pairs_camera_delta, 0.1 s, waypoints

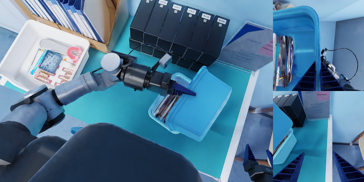R 405 194 627, 15 -66 74, 96 27 5, 70. L 182 9 612, 95 26 -18, -10 -29 -95, 9. Camera 884, 0 -23 -97

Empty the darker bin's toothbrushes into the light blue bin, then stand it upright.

R: position x=+0 y=-1 z=+0 rotation rx=+0.8 ry=+0.4 rz=-0.3 grip=-1 | L: position x=-15 y=-13 z=+8 rotation rx=-5.2 ry=+5.4 rz=-1.9 grip=-9
